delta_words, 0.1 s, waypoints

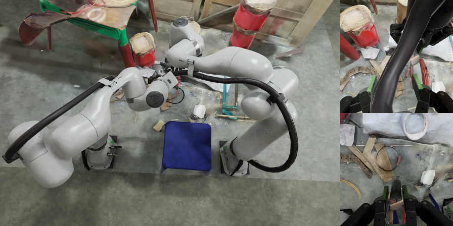R 56 999 642, 0 100 -6, 99 0 -12, 32. L -17 940 552, 8 71 70, 99 0 -12, 71. Camera 1274, 2 94 35, 100 -2 0

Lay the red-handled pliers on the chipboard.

R left 16 up 14 away 13 ccw 3 close 32 L left 2 down 1 near 1 tipaway 0 close 1
